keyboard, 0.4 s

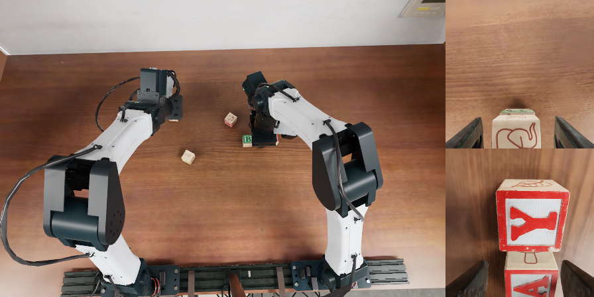R 110 764 325, 0 100 0, 4 0 -100, 54. L -167 705 413, 3 81 59, 100 0 -5, 54. Camera 789, -1 93 35, 100 1 0

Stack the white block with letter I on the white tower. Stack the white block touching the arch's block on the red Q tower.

R> a9 r41 w10 i4 q20 l5 L> d8 r45 s28 k1 e4
